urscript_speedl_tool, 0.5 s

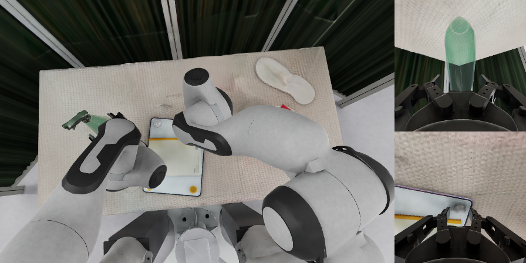R 7 956 188, 3 97 -24, 99 0 10, 46. L -326 816 163, -69 51 51, -61 -2 -79, 85. Camera 985, 0 98 17, 100 0 0

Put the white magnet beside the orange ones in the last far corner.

speedl(in_tool([-0.022, 0.000, -0.086, 0.00, -0.01, 0.00]), a=5) # right
rq_move(118) # right
speedl(in_tool([0.000, -0.001, -0.099, 0.00, 0.00, 0.00]), a=5) # left
rq_move(1) # left
